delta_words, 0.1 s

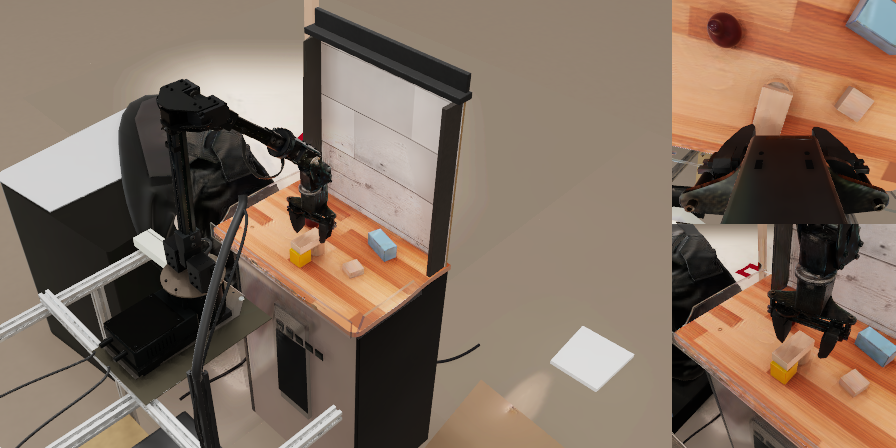R -45 898 1086, 2 100 5, 85 1 -53, 49. Camera 975, 0 63 78, 100 0 0

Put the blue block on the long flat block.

R right 21 away 1 tipaway 1 ccw 8 tipleft 1 open 1
